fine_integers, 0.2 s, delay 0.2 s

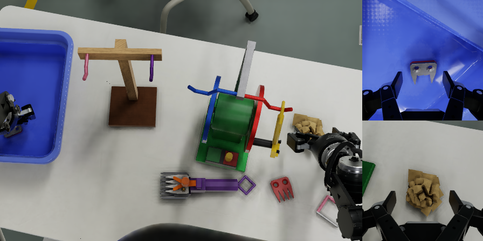R 486 -190 72, 60 15 -78, 25 -97 1, 87. L 328 538 27, 14 24 -96, -64 76 9, 70. Camera 78 32 1034, 35 9 -93, 25 -97 0
48609,-19020,7182,-28733,-3724,-10041,8740,32772,53849,2703,-9767,27455,2612,6973

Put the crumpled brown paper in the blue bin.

49195,-18968,5392,-28741,-3748,-10035,8740,32772,53849,2703,-9770,27444,2620,7024
